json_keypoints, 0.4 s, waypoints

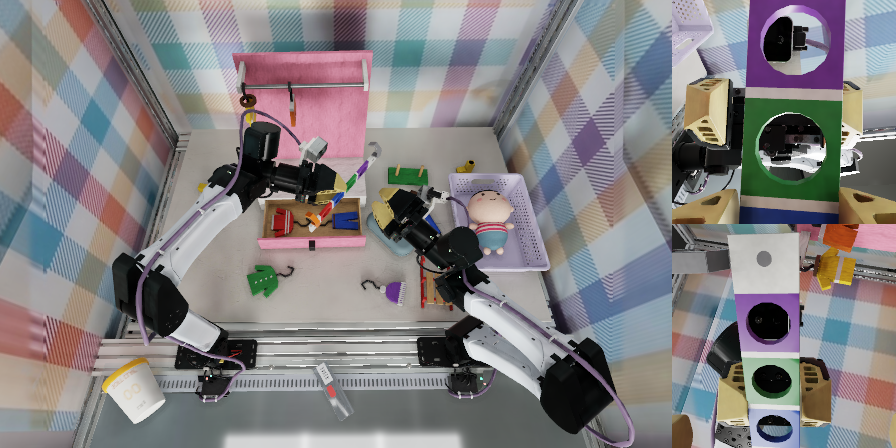R 251 -94 332, 64 73 24, 26 9 -96, 78. L 261 -9 353, -17 -97 -17, -22 -13 97, 37. Camera -161 1 954, 50 0 -87, -1 -100 -1
{"right": {"points": [174.3, -182.1, 303.7, 238.1, -98.6, 379.4, 263.0, -89.6, 285.5]}, "left": {"points": [281.5, 107.1, 373.5, 255.0, -13.1, 380.1, 267.8, -5.6, 325.3]}}

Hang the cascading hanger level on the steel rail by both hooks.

{"right": {"points": [174.3, -182.3, 311.2, 236.1, -101.5, 391.3, 264.5, -90.2, 298.9]}, "left": {"points": [282.4, 106.2, 378.8, 259.1, -11.5, 369.1, 263.9, -9.2, 349.9]}}
